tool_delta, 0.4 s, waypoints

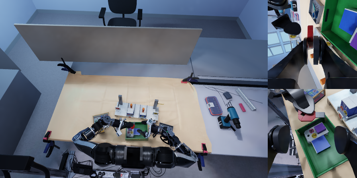R 63 1080 386, -86 38 35, 45 21 87, 75. L -7 1099 401, 91 42 -8, -42 90 -9, 7. Camera 1255, 1 83 55, 100 -1 0

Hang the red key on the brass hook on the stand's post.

R500500500500500500501 L501488510501503509493
